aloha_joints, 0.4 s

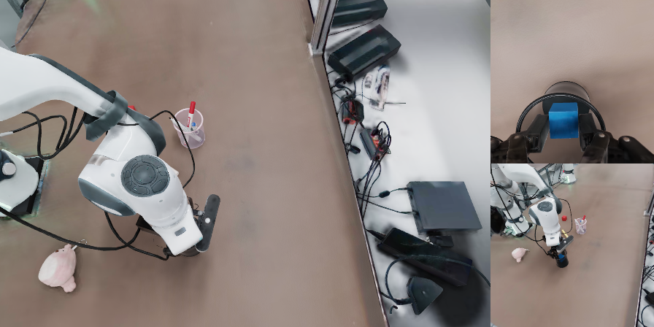R joints -7 19 -14 -128 7 146 -10, 509 -193 68, 0 -1 -100, -25 -97 1, 35. Camera 648 -402 863, 3 45 -89, 100 -7 0
[-0.121, 0.324, -0.236, -2.241, 0.114, 2.557, -0.169, 0.54]

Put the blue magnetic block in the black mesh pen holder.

[-0.119, 0.313, -0.239, -2.247, 0.109, 2.550, -0.166, 0.77]
